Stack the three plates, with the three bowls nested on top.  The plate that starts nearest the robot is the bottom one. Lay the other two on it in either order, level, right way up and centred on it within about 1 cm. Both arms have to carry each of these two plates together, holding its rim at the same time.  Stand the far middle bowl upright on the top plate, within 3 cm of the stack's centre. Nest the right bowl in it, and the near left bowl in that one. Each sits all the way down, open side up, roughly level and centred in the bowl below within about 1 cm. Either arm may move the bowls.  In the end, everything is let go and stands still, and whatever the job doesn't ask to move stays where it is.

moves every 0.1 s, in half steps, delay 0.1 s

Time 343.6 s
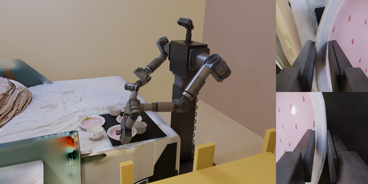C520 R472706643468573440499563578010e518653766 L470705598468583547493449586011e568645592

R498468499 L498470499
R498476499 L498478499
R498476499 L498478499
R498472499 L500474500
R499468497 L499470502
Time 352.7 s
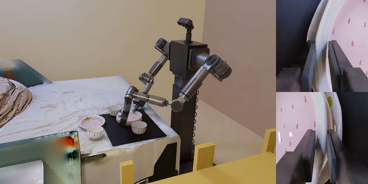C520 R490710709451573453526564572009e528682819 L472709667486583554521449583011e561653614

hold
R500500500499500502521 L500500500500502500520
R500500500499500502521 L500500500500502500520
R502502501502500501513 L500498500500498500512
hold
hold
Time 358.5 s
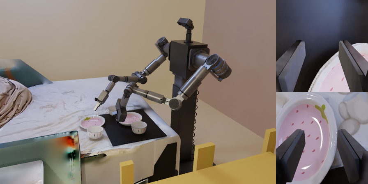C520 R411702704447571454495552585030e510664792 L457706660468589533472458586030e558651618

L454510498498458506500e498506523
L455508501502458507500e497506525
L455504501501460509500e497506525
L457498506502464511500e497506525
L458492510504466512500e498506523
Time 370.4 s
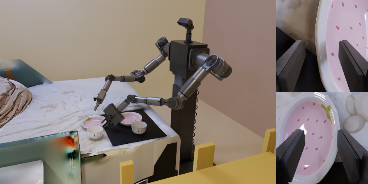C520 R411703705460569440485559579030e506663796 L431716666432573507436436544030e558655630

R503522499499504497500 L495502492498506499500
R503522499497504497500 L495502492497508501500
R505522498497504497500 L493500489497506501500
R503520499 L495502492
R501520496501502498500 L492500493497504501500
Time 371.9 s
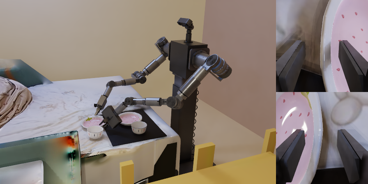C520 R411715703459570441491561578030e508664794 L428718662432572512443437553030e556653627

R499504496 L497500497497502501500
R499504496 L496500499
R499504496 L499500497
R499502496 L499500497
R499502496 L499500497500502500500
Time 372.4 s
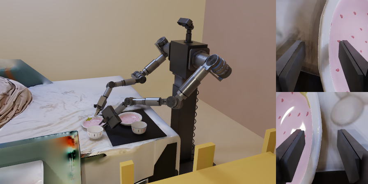C520 R411716702459570441491561578030e508663793 L428717662432572512444437554030e556652627

R499502496
R499504496 L498500499
R499504496 L497500497500502500500
R499502496
R499502496
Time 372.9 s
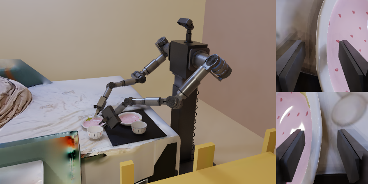C520 R410717701459570441491561579030e507662793 L427717662432572514445437555030e555651627

R499504496 L499502497498502499500
R499504496
hold
R499500497500500500491 L498500499499500502491
R500498500500500500491 L498500499499500502491
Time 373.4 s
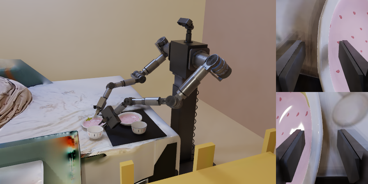C520 R410718701459570441491561579024e507662792 L427717662432572514446438556024e555651627

R501498498500500500483 L502500501500500500483
R500500500500500500485 L502500501501500498485
R500502500500500500490 L500500500500500500491
R500500500500500500495 L498498499500500500495
R501500498500500500495 L500502500500500500495
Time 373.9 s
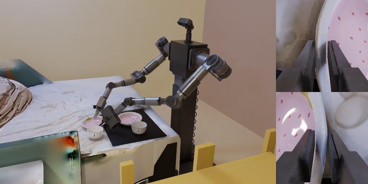C520 R410717700459569441492562578011e507662792 L427717662432572514446438556010e555651626

R500500500502500501495 L500500500500500500495
hold
hold
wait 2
R499488502 L499488502
R499476504 L499476504
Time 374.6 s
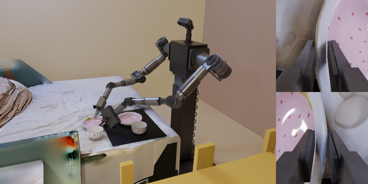C520 R410717701459570441493562578011e507662792 L427717662432572514445438556010e555651626

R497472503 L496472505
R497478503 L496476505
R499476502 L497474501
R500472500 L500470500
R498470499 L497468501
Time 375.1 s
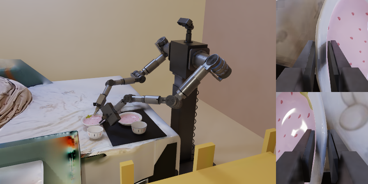C520 R410710701459570441493562578011e506661793 L427710663432572514445438556010e554650625

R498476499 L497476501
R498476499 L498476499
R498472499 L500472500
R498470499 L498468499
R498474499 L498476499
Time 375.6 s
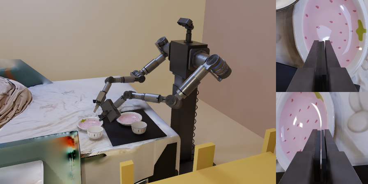C520 R410703701459570441492561579000e505661793 L427703663432572514445438556000e554648623

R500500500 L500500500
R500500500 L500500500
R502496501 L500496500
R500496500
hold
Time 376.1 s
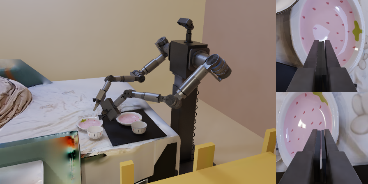C520 R410702701459570441491561579000e505660793 L427702663432572514446438556000e554648623

hold
R497510497501504503530 L501510496498496499530
R496522494505506504530 L500522494498490499530
R500520494503506503511 L501522496498492499513
R501520492501506503500 L503522499498492499500
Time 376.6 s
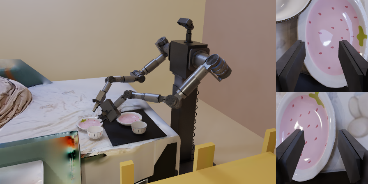C520 R408704701455570444493559580030e506661792 L427705661431572509443439555030e554649625

R498524493503506503500 L501524496498490499500
R498520493503506503500 L503522499498492499500
R501518492503504503500 L500520500498494499500
R501518492501504503500 L498520499498494499500
R498518493501504503500 L500518500498494499500
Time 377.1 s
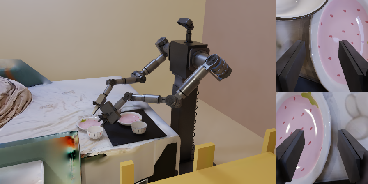C520 R407709699450569448495557582030e508661790 L427711659431573502439440552030e554650628

R500516494502504501500 L500516500498494499500
R498512493 L497514501
R496508492 L495512502
R496510494 L496510501
R498508495 L496508501
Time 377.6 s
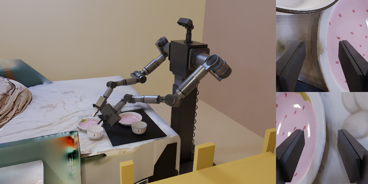C520 R407714698449570450497556583030e508661788 L426715659432573500437441551030e554650632

R498508493500502500500 L496508501500498500500
R498506493 L496508501
R499504496 L497504503
R497504497 L496504501
R498504495 L496504501
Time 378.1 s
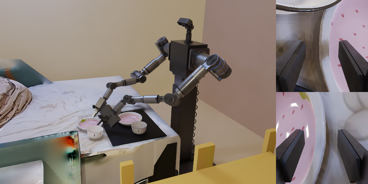C520 R406716697449570451497556583030e507660787 L425716659432573499437441550030e553649633

R499504496 L495504502
R499502496 L495502502
R499504497 L497502501
R498504495 L497502501
R497504497 L497504501
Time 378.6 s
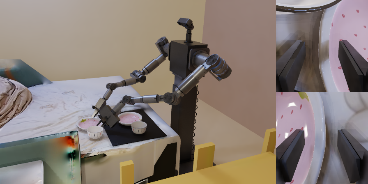C520 R406717697449570451497556583030e507659786 L424717659432573499436441550030e552648635

R499502496 L497504501
R499502496 L496502501
R499502496 L496502501
R499502497 L497502503
R499504497 L497504503
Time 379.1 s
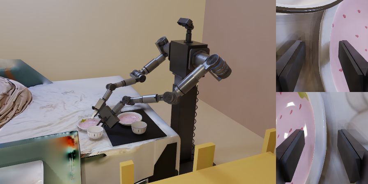C520 R406717696449570451497556583030e506658785 L423718659432573499436441550030e551647636

R497504497 L497504501
R499502496
R501500498500500500491 L497500501500498500491
R501500498499500502491 L499500502500500500491
R501500498500500500483 L499500502500500500484
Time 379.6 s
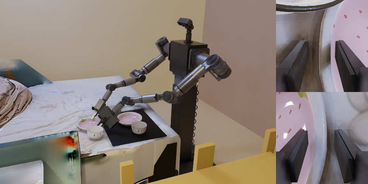C520 R405718695448570450497556583021e506657785 L423719659432573498436441550021e550646637

R500500500500500500485 L500500500500500500485
R500498500500500500490 L500500500500500500490
R501500498500500500495 L500500500500500500495
R501498498500500500495 L500500500500500500495
R501500498500500500495 L500500500500500500495
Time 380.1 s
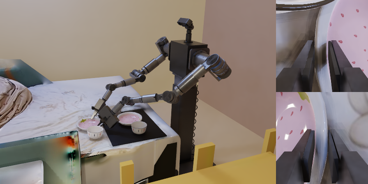C520 R405717695448570451497556583011e506657785 L422718659431573499437441550011e551646637

hold
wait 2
R508494507 L507494509
R512488513 L514490516
R509494510 L510494512
R509498510 L510496508500498500490
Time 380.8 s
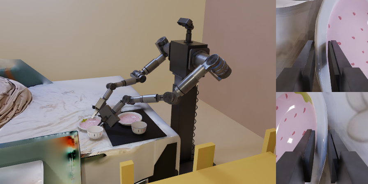C520 R407716697448570450497556583010e508660787 L424717661432573498436441549010e552648636

R511496510500498500490 L513496511
R511498510 L512498513
R509498510 L513498511
R510500508500498500490 L513498511500500500490
R510500508 L511500510
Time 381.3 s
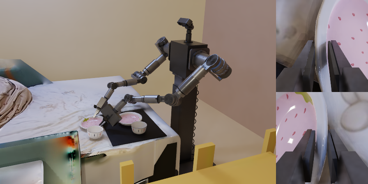C520 R410715699449570450496556583010e510663789 L428716663432573497435441548010e554651635

R507500509 L509500510500500500490
R508500507 L510500508
R509500505500498500490 L508500507499498502491
R507500505 L508500507
R504500506 L508500507
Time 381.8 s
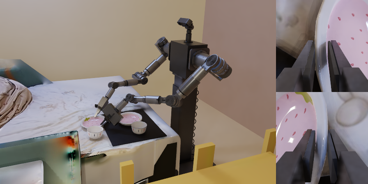C520 R411715701450570449495556583010e511665791 L430716665431572497435440546010e556653635

R505500504 L506500506
R505500504 L506500506
R503500503 L504500506
R503500503 L503500503
R503500503500498500490 L505500504
